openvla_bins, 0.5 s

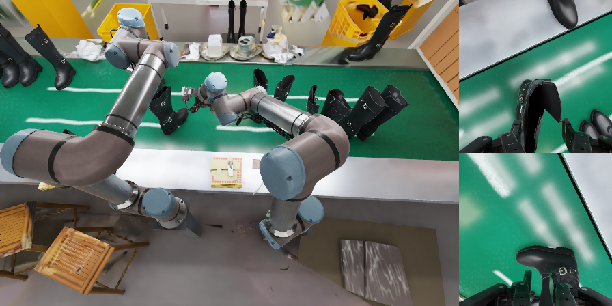R -171 -232 980, -41 9 91, -61 71 -34, 25. L -368 -325 906, -14 38 92, -87 -50 7, 53. Camera 1007, 1 -48 -88

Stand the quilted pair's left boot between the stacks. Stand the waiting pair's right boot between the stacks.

218 67 127 96 174 153 71 133 124 131 128 128 131 159
